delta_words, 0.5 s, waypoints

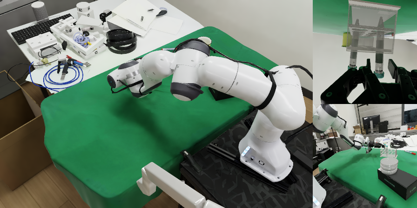R -6 953 1216, 58 23 78, -81 4 59, 40. Camera 1053, 1 74 68, 100 -1 0

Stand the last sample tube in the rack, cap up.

R left 40 up 72 near 56 tipaway 0 open 48
